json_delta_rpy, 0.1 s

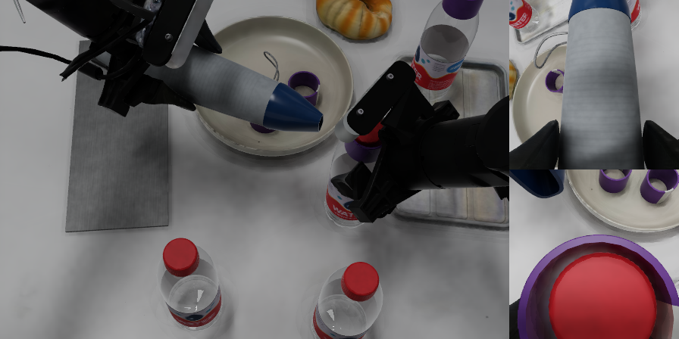R 341 -96 116, 29 48 -83, 86 -52 1, 55. L 379 80 183, 15 -52 -84, -91 26 -33, 54. Camera 30 -34 688, 45 7 -89, 16 -99 0

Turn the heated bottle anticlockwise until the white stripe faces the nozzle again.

{"right": {"position": {"x": 0.5, "y": -0.4, "z": 0.0}, "rotation": {"roll": 0.1, "pitch": -0.1, "yaw": 6.6}, "grip": 0.35}, "left": {"grip": 0.30}}
